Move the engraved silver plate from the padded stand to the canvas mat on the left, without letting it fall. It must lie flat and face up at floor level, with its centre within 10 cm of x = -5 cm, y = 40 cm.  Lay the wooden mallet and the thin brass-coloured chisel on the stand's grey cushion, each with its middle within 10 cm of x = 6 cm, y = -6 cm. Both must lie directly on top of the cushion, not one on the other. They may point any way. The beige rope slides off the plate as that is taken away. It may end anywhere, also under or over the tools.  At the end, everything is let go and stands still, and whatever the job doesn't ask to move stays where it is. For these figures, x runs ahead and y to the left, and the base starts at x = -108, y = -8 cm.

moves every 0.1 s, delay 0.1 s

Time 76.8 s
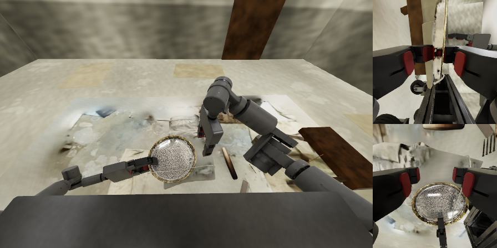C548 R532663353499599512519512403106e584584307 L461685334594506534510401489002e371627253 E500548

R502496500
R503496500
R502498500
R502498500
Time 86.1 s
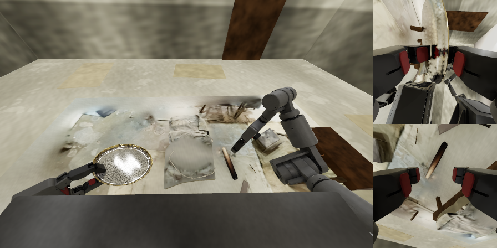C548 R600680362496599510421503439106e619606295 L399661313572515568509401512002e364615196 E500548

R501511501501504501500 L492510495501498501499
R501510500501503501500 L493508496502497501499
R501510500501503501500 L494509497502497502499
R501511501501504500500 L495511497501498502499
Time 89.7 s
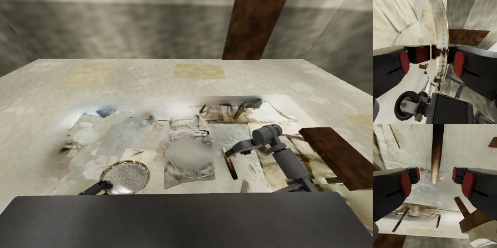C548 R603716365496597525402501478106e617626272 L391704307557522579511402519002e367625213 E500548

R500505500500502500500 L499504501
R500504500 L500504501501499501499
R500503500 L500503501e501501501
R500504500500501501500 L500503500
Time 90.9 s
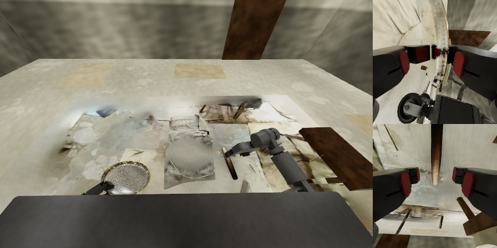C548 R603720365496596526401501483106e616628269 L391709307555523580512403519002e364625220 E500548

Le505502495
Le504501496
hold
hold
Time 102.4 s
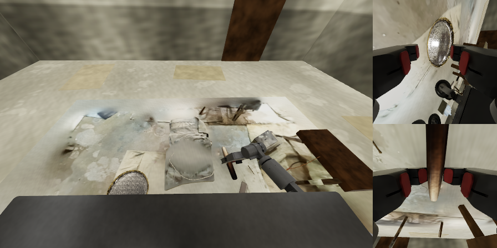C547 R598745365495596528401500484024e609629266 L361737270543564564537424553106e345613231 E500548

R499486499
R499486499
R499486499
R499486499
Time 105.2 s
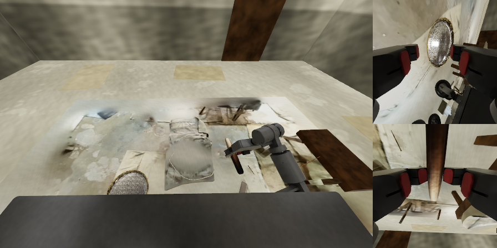C547 R595705362496596527401500485024e608628271 L361737270543564564537424553106e345613231 E500548

R498485499
R499486499e493498505
R498487500e493498505
R497486500
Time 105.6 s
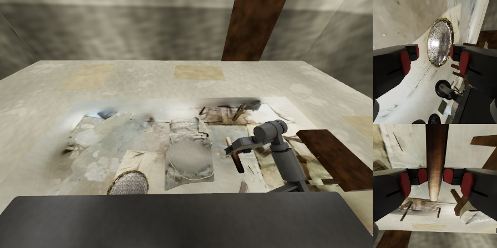C547 R594700361496596527401500485024e607627272 L361737270543564564537424553106e345613231 E500548

R498485499
R498486499
R498486499
R497486499
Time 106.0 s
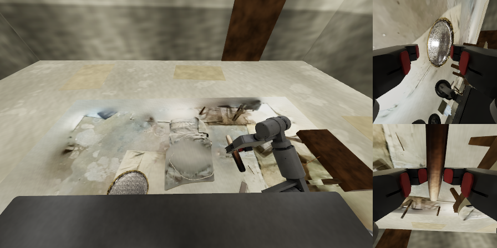C547 R593693361496596527401500485024e605625275 L361737270543564564537424553106e345613231 E500548

R497485499
R498486499
R497487499
R494487499
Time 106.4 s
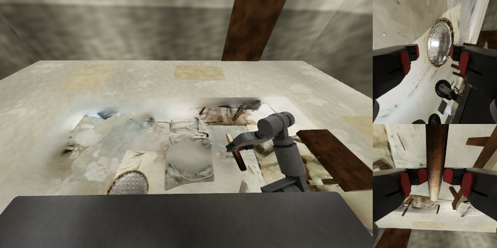C547 R592687360496596527401500485024e604624278 L361737270543564564537424553106e345613231 E500548

R493487499
R493487499
R493487499
R493486499
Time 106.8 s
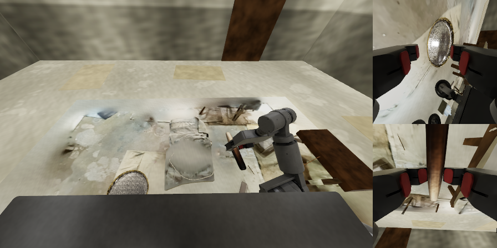C547 R589682360496596527401500485024e602622281 L361737270543564564537424553106e345613231 E500548

R493487498
R494488498
R492490498e502496505
R490491498e502497504
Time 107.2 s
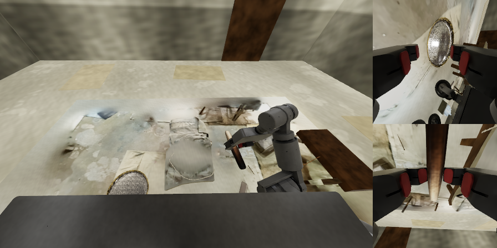C547 R586678359495596527401500485024e600620283 L361737270543564564537424553106e345613231 E500548

R487492498501500500490
R488492498
R488492497501501500490
R488493497
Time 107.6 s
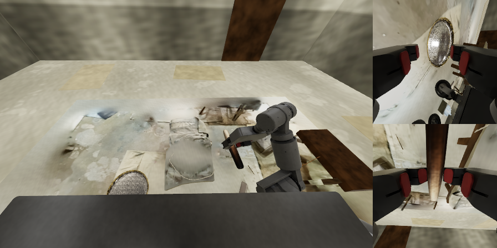C547 R581674358496596528401500486023e599619285 L361737270543564564537424553106e345613231 E500548

R489492498e501495505
R490492498e505495506
R488495498500501500490
R487497498
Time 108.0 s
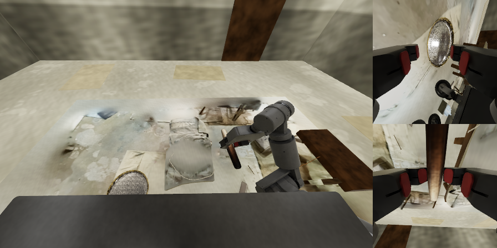C547 R576671357496596529401500487023e597618286 L361737270543564564537424553106e345613231 E500548

R486498498
R486498497501501500490e501499500
R486497497e503499501
R486498497
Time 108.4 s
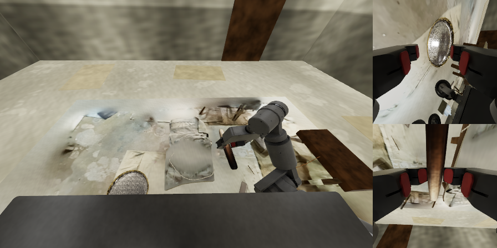C547 R570670356497596529401500488023e595617287 L361737270543564564537424553106e345613231 E500548

R487498498501501500490
R487498498
R487499497e502497503
R486499498e505496504
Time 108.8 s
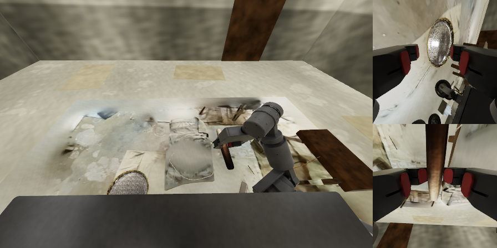C547 R564670354497595530401500489023e593616287 L361737270543564564537424553106e345613231 E500548

R486500497501500500490
R486499498
R486499498
R486500498500501500490e501496504
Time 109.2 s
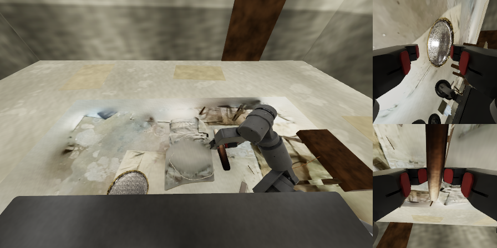C547 R559669354497595532401501489023e593616288 L361737270543564564537424553106e345613231 E500548

R486500498e503495505
R487500498501501500490
R487499498
R486499497
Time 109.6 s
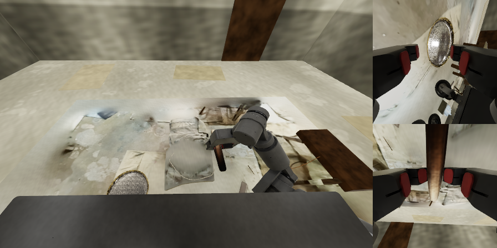C547 R553669353498594533400501491023e592614289 L361737270543564564537424553106e345613231 E500548

R485500497e502494506
R486500498501501500490e504493507
R487500498
R486499498
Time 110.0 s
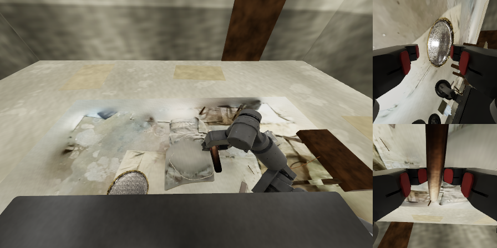C547 R548670352498594533400501492023e590613290 L361737270543564564537424553106e345613231 E500548

R486499498
R487499498501501501490e500494505
R486499498e502493507
R486500497
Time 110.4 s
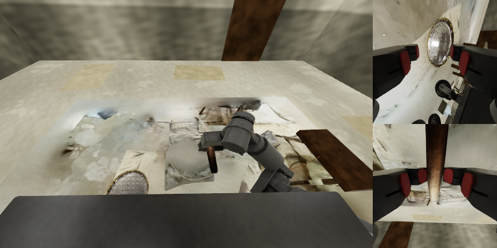C547 R541670351498594534400500492023e588611291 L361737270543564564537424553106e345613231 E500548

R486500498
R486499498501501500490
R486499498e497491507
R486500497e499489509
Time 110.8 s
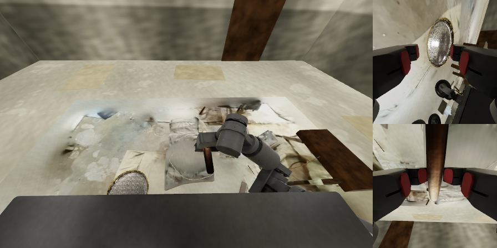C547 R535670349498594535400500493023e585609292 L361737270543564564537424553106e345613231 E500548

R486500497
R487499498
R486499498501501500490
R485500498
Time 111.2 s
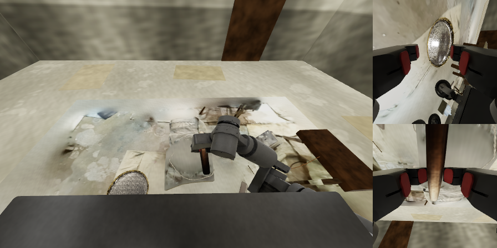C547 R530670349499594535400501494023e583606294 L361737270543564564537424553106e345613231 E500548

R485500498e496489507
R486499497e498488509
R486500497501501500490
R486499498
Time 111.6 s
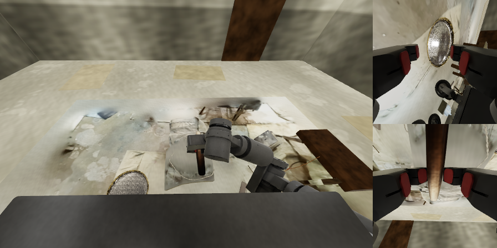C547 R524670348499593536400501495023e580603295 L361737270543564564537424553106e345613231 E500548

R485499497
R486500497e494490505
R486500498e495488506
R487500498501501500490
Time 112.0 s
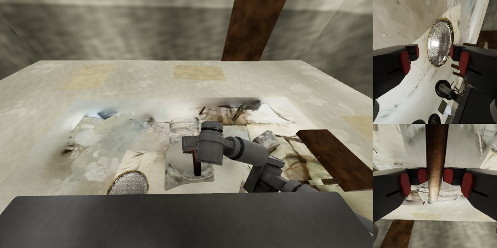C547 R518670347499593536400500496023e576601295 L361737270543564564537424553106e345613231 E500548

R486500498
R485500497
R485500497
R485500498501501500490e491490503
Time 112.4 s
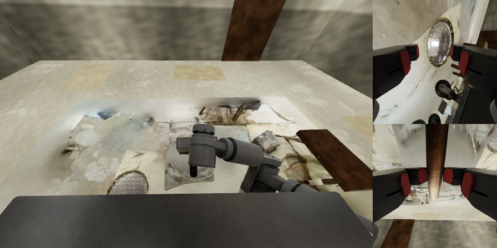C547 R512670346499593537400501497023e572599296 L361737270543564564537424553106e345613231 E500548

R486500498e492489503
R487500497
R488504498
R489508499
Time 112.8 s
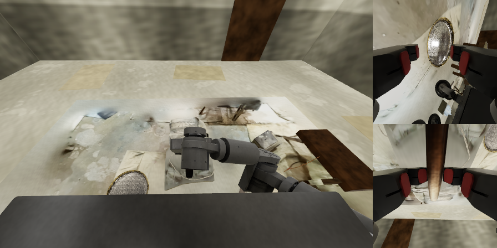C547 R507671345500592538400501498023e569595297 L361737270543564564537424553106e345613231 E500548

R490509499501501500490
R491508499
R492507499
R493506500
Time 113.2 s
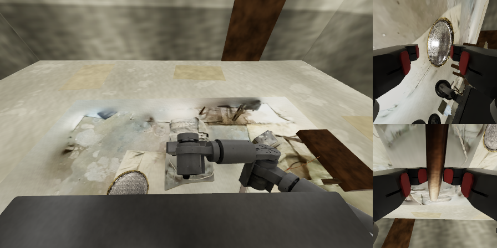C547 R503675344500592539400501499023e568591298 L361737270543564564537424553106e345613231 E500548

R496507500
R499507501
R500507501
R500506501
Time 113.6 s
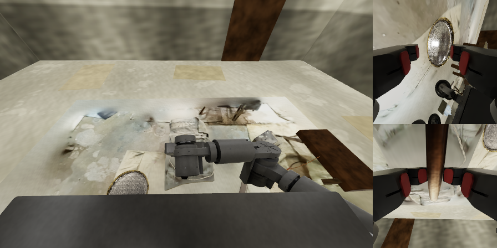C547 R502677345500592539400501498023e567590299 L361737270543564564537424553106e345613231 E500548

R500505500e499509495
R500505501e499509494
R501505501
R500504500
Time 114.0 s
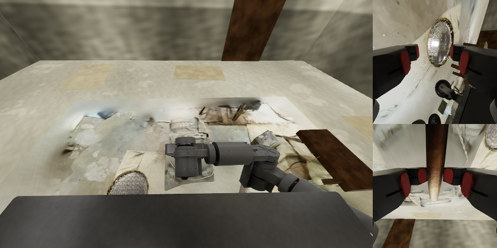C547 R502680345500592539400500499023e568592297 L361737270543564564537424553106e345613231 E500548

R499504501
R500504501
hold
R500502500
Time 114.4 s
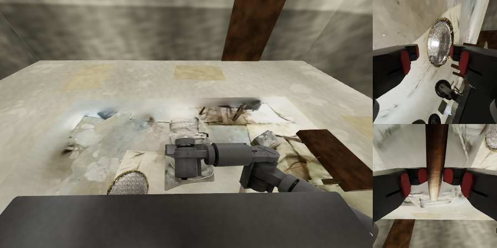C547 R502681345500592539400500499023e568593297 L361737270543564564537424553106e345613231 E500548

R500503500
R500504501
R500504501
R500504501
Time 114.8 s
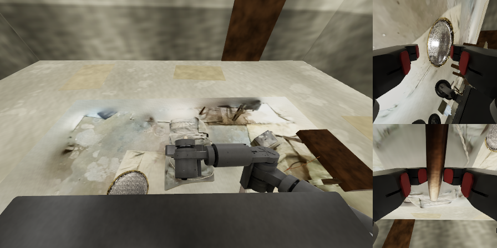C547 R502683346500592539400500499023e568594296 L361737270543564564537424553106e345613231 E500548

R500504501
R500502501e499505496
Re499504497
hold
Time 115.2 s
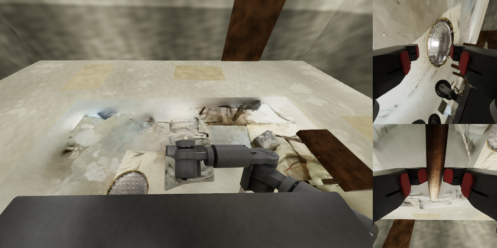C547 R502684346500592539400500499022e568595296 L361737270543564564537424553106e345613231 E500548

hold
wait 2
R500497499500500500514
R500495499
R500494499500500500526
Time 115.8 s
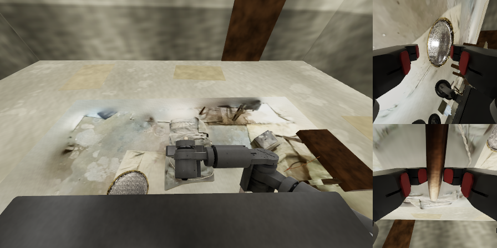C547 R502684346500592539400501499022e568595296 L361737270543564564537424553106e345613231 E500548

R499492499500500500526
R500490499500500500529
R500488499500500500539
R500487498500500500537
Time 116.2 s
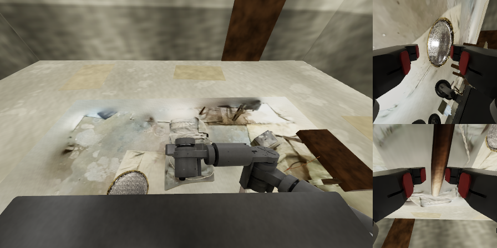C547 R502680345500592539400501499068e567592297 L361737270543564564537424553106e345613231 E500548

R500486498500500500526
R501486499500500500507
R501487499
R500487498500500500513
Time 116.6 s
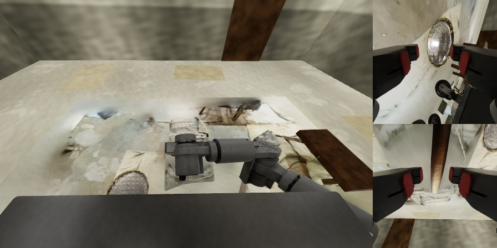C547 R502675345500592539400501499090e567588299 L361737270543564564537424553106e345613231 E500548

R500486498500500500517
R500485499
R500486499
R500486498
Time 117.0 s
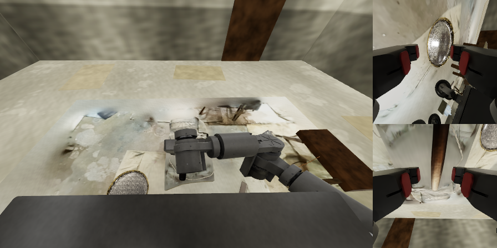C547 R502668344500592539400500499106e567582302 L361737270543564564537424553106e345613231 E500548

R500486498
R501486499
R501486498
R500486498
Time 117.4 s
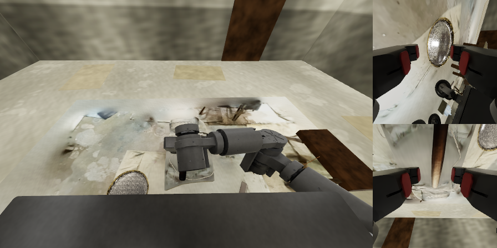C547 R502663343500592539400500499106e568578303 L361737271543564563538423552106e346613229 E500548

R500489499 L501499499
R499496499 L501502499
Re501503500 L501502498e498502504
Re501506500 L500502500e495503509
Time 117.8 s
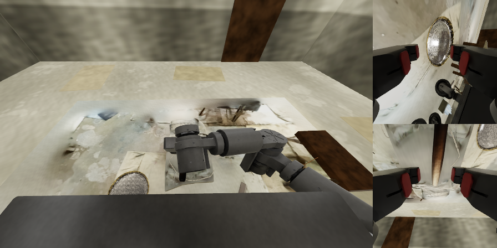C548 R503661343499592539400500497106e569576304 L363738269542565563538424553106e350613225 E500548

Re501506500 L502502504e498503507
Re501506500 L507502506e500503502
Re501506500 L512500507501498497500e502501499
Re501507500 L517499505501499496500e501501498
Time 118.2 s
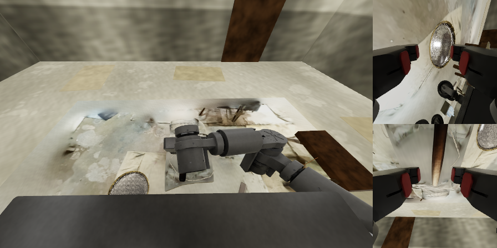C548 R503661343499592539400500497106e569576304 L358739268540567563540426554106e349614227 E500548

Re501508501 L518499505501499495500
Re501509500 L518499506501498495500
Re501509500 L519499505501498495500e502502498
Re501509501 L513499503501499497500
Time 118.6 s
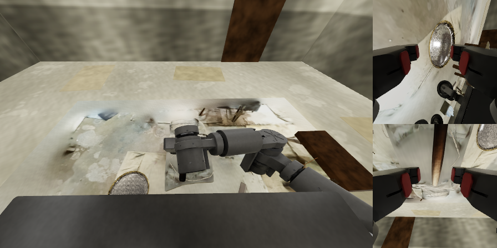C548 R503661343499592539400500497106e569576304 L361739269541566563539425553106e349614226 E500548

Re501509501 L507500501
Re501510501 L504500502
Re501509501 L502500501e498500503
Re501509501
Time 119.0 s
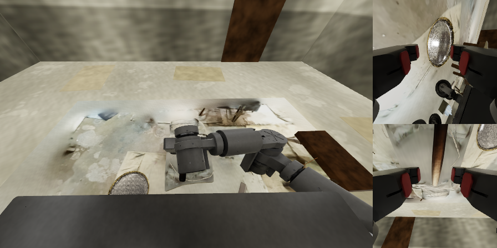C548 R503662343499592539400500497106e569576304 L363740269542565564537424553106e350614225 E500548

Re501510501
Re501510501
Re501510501
Re501509501
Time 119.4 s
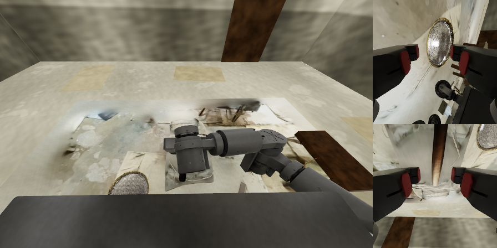C548 R503662343499592539400500497106e569576304 L363740270542565564537424553106e350615226 E500548

Re501509501
Re501510501
R506500500499501500500
R512500500498502500500
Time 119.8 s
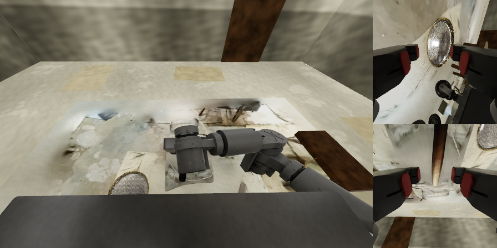C548 R503662343499592539400500498106e569577304 L363740270542565564537424553106e350615225 E500548

R514500500498503501500e507517497 Le498498495
R515500500498503501500e506522495 Le498497495
R515500502499503500500 L502500498
R514500500498503500500
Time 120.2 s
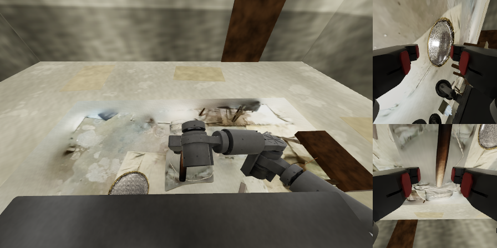C548 R509662343500593537400499502106e572581304 L363740268542565563537424553106e350614224 E500548

R514500500498502501500
R513500500498502501500e506513497
R514500501498503500500e503513495
R514501500498503500500
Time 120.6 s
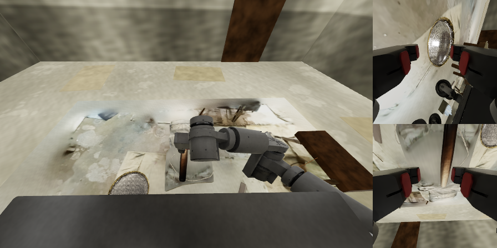C548 R515662344500594534400498506106e576585304 L363739268542565563537424553106e350614224 E500548

R514501499498502500500
R515500500498502500500
R515500500498503501500
R515500500498503501500e507509498
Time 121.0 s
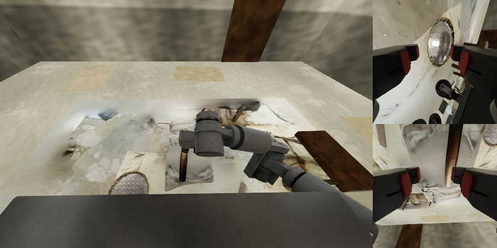C548 R521662344501595531401498510106e579587304 L363739268542565563537424553106e350614224 E500548

R515500501498503500500e505509497
R513501500
R512500500498502500500
R514500500497503501500
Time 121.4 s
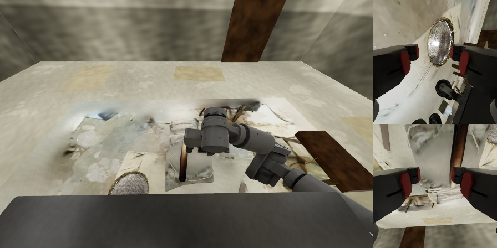C548 R526662343502596529401498514106e581590303 L363739268542565563537424553106e350614224 E500548

R514500500498503501500
R515500500498502500500
R515500501498502500500
R515500501498503500500
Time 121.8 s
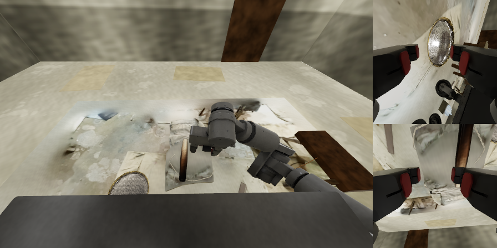C548 R533662344502597525402498518106e586591304 L363739268542565564537424553106e350614224 E500548

R514500500498503501500e507506498
R513500500e506506498
R513500500498502500500
R514500500498503500500
